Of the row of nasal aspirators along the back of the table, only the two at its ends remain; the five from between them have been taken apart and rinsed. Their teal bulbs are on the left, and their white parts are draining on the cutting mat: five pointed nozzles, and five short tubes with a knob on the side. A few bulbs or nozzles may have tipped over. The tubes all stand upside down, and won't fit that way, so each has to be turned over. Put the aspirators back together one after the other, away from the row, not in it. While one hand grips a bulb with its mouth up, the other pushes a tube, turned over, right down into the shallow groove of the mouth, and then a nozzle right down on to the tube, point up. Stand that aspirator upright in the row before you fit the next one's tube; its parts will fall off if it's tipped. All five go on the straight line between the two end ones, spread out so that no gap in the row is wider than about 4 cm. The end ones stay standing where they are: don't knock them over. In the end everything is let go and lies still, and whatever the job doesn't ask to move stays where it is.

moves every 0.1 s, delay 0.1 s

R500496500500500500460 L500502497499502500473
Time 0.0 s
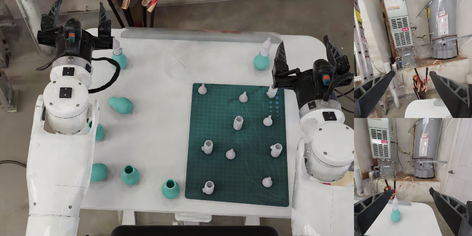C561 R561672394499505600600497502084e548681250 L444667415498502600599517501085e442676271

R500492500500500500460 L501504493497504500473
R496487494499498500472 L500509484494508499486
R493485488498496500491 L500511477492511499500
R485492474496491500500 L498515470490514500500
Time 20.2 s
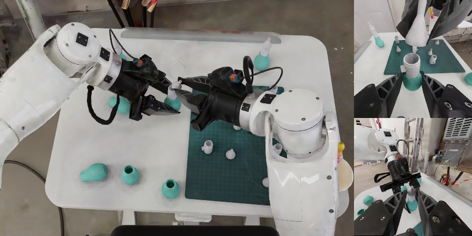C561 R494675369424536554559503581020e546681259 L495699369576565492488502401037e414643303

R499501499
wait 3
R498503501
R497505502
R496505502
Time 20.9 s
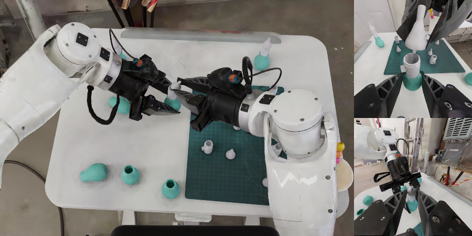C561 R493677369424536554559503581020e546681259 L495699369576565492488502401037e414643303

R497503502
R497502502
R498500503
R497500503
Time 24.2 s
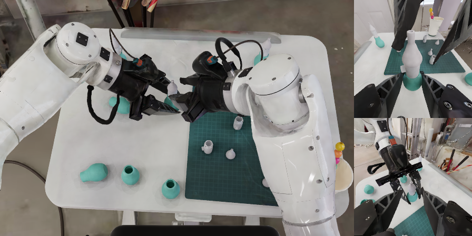C561 R496680368436563545560503580041e555677272 L495698369576565492488502401037e414643303

R540506501
R551515510501499500500 L500501500
R554520516501498500500 L501501501500500499490
R558524520500499500500 L506502507501494499490
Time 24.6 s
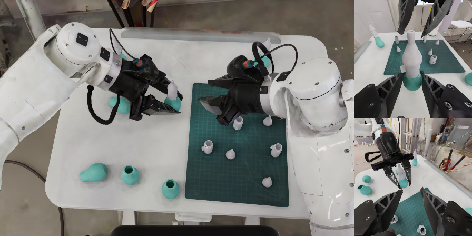C561 R514685370434561544557502582041e564676270 L496699369576565492488502401037e414643303

R558522521501498501500e536488507 L511502513500488500490
R558522521501498501500e539484510 L521502520500481499490
R561524522501499499500 L530503529501474499490
R552519520501499500500 L537505530501471499490
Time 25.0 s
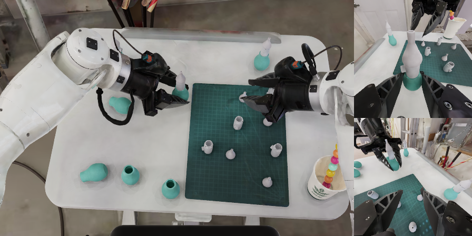C561 R539697378432560542553500585041e577671273 L505701381573565521524504403037e419649301

R545515517500499500500 L539505532501469498490
R530509512e521484512 L540505532500468498490
R520503509501500500500e519486507 L540505532500468498490
R510502504 L540505532500469497490
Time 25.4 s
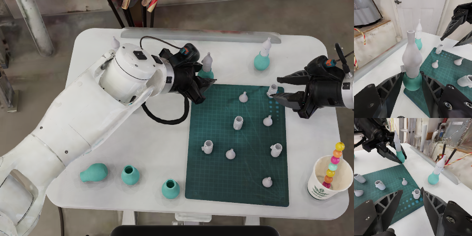C561 R550701382431560542552500585041e582667277 L518703395558564551563506422037e433657299

R503499502 L539507532500469497490
R499497502 L532509525499475498490
R500497502e509494500 L526509518499481498490
R500497501e510494500 L512510513500488500490
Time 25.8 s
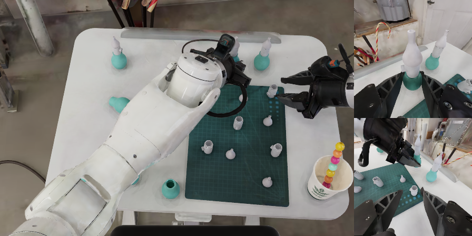C561 R551701383431559542552500585041e584666277 L530706406536562570587504452037e456661299

L507510505499495500490
R499498501 L499510503
R499497501 L499507502
R499497501 L500504501
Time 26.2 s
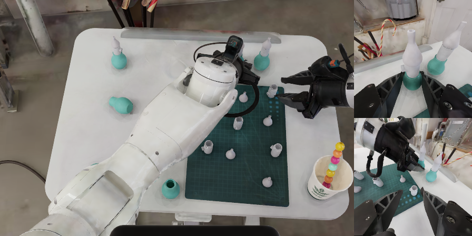C561 R551701382432560542552500585041e586665276 L532710407532563571590504456037e464659299

R499497501e508494501 L501502501
R499497501e508494501
R501498500
R500496502
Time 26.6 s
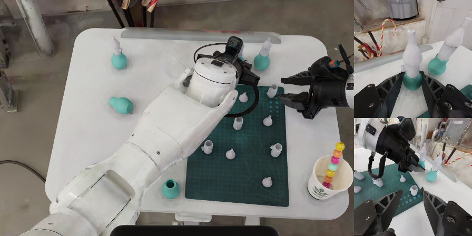C561 R551701382432560542552500585041e588664276 L532710408533562571590504456037e464659299

R500496502
R500498501
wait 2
L499500500500500500514
R500499500500499501500 L499500500500500500510
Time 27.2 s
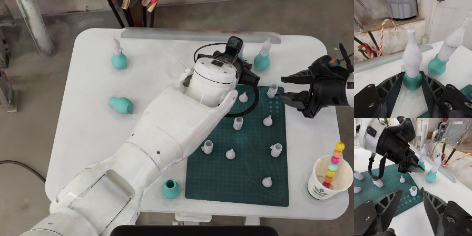C561 R551701382432560542552500585041e588663276 L532710408533563571590504456038e464659299

R500499500501499502500 L499500498500500500508
R500499500501500503500 L498498496
R500500500502501503500 L495494490
R499501500502500504500 L492491484
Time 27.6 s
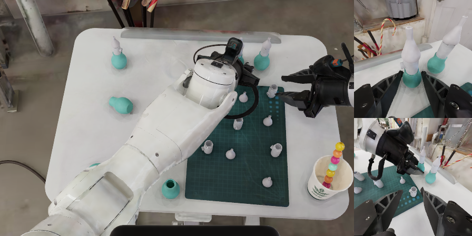C561 R552700383430557543552499586041e588663276 L531710405533563571589504455047e461662297

R499501499501500504500e504498497 L486487475500503499500
R500501499501500503500e506497497 L481485469500505499500
R502503499 L473484464500511500500
R500503499 L469484460500516500500
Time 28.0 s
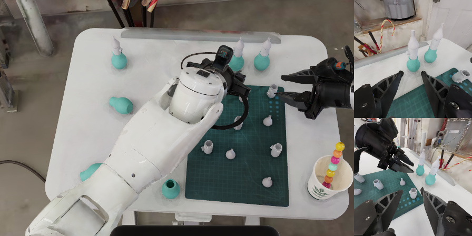C561 R551700383427553544551500586041e589663275 L525704393540564566585503447047e446667290

L460485458500520501500
L459487455499523501500
L454488456500523502500
L454489455500523502500e427462487
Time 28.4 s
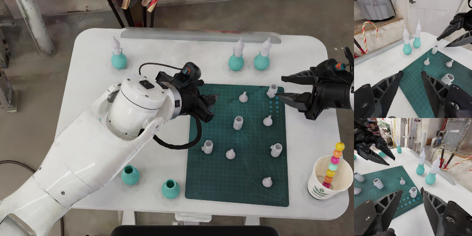C561 R551700383427553544551500586041e589663275 L508699375559564549563502422047e419662285

L455492455500524502500e436457486
L454493456500524503500
L454495456500523503500
L455495456500523503500
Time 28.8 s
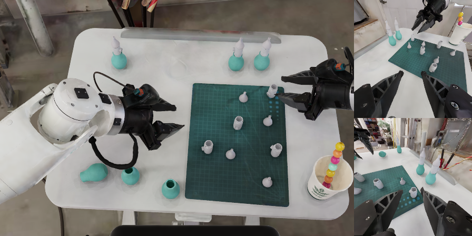C561 R551700383427553544551500586041e589663275 L490696355572566524531502405047e396647279

Re505497499 L455498456500523503500
Re505497499 L456499457500523502500
L462502464499519502500
R501498501 L469503472500514502500
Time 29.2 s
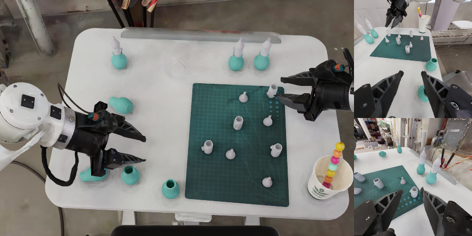C561 R551701382427553543551500586041e590663275 L473696337574567499498501400047e386635273

R501498501 L482502484500508501500
L490502491500504501500
L497500496
L499500499
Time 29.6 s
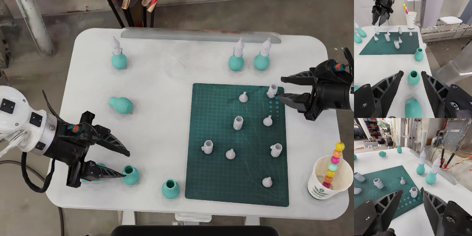C561 R551700382427553544551500586041e590662275 L468697333573568493490502401047e384632271

hold
hold
R500503502 L502503499500500500511
R499506503 L503506499500500500511
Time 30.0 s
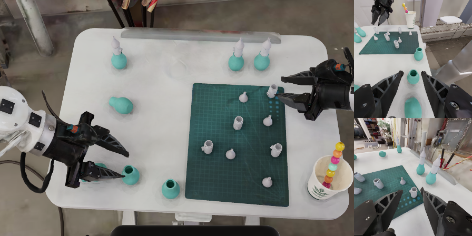C561 R551700383427553544551500586041e590663276 L468697333573568493489501401051e384632271

R496514505 L506514499500500500506
R494519507 L508520499
R492520507 L509523498
R492519506 L509522499
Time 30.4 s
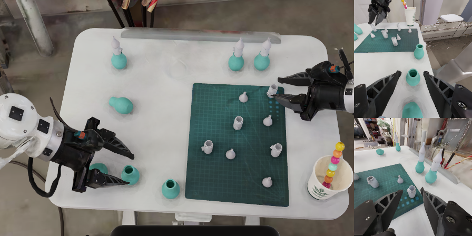C561 R550706386427553544551499586041e587663278 L470704333572569493489502401057e386635272

R494515504 L508517499
R496511502 L506512499
R497507501 L503507500
R498504500 L502504500
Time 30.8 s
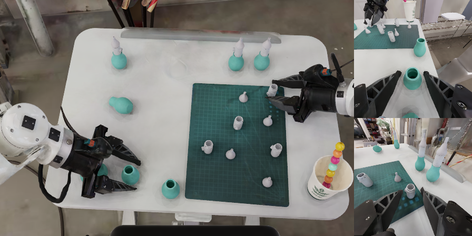C561 R548710387427552544551500586041e585663280 L473710332573568493489501401057e388639273

R499503500
R499502499
R499502499
R499502499
R500503499
R500503499
R500503499
R499502499
R499502499
R499502499
R499502499
R499502499
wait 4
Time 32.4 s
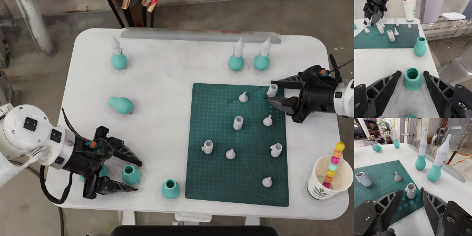C561 R548711387427553544551500586041e585663280 L473710332573568493489501401057e388639273

R500500500500500501460 L500500500500500500460
R500500500500500501460 L500500500500500500460
R500499500500500501473 L500500500500500500460
R500498501501500501484 L500500500500500500463
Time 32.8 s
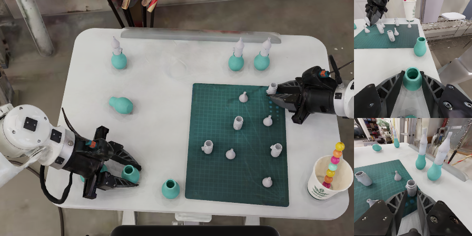C561 R548711387427553544551500586016e585663280 L473710332573568493489501401037e388639273

R500498501501500500484 L500500500500500500463
R500498500500500500484 L500500500500500500463
hold
hold
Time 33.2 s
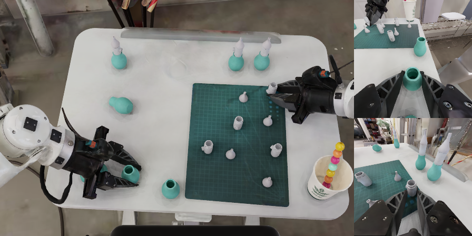C561 R548711387427552544551500586016e585663280 L473710332573568493489501401037e388639273

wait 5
R500496501 L500496500
R500492500 L500492500
R497481499507496499490 L500483502
R494473497512493499490 L500477504
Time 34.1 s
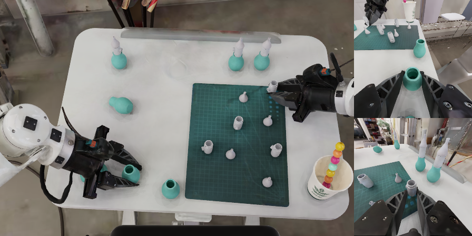C561 R547707387426551544549496587016e586663279 L473707332573568493489501401037e387638273

R489465494521488498490 L501472508500499500490
R485460492529483496490 L501470511
R481459490534482495490 L502470514501498500490
R479459489536483495490 L502472516501497500490
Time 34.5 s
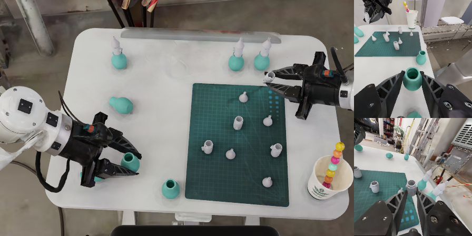C561 R541690384419537544528458586016e588664276 L474696336573568494492501400037e387635274

R477461488537485495490 L502472516501497500490
R477461488538486495490 L503472516
R475462487538488496490 L504471515501498499490
R474462488538489497490 L504471516501497499490
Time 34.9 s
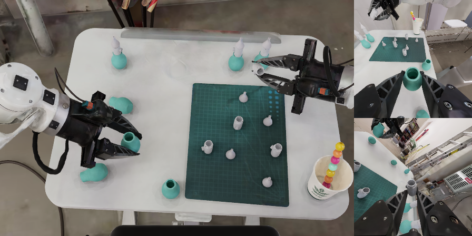C561 R531673380412520543507415553016e588665272 L476686341573568497495501400037e387634277

R475466488535491497490 L503472516501497500490
R478468490532494498490 L504471516
R479470490530496499490 L504471515500498499490
R478475488529496498490e522487497 L503471517500497499490
